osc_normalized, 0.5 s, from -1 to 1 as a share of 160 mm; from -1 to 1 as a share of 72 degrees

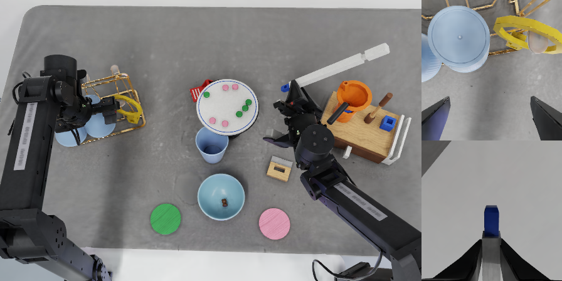R 428 -165 238, 99 8 -7, -1 69 72, 16. L 366 308 170, 23 -9 -97, 15 -98 12, 75. Camera -2 2 976, 37 3 -93, 2 -100 -2

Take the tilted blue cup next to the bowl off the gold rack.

[-0.168, -0.354, -0.036, -0.114, 0.033, -0.056, 1.00, -0.039, 0.278, -0.004, 0.092, -0.037, -0.112, -0.65]
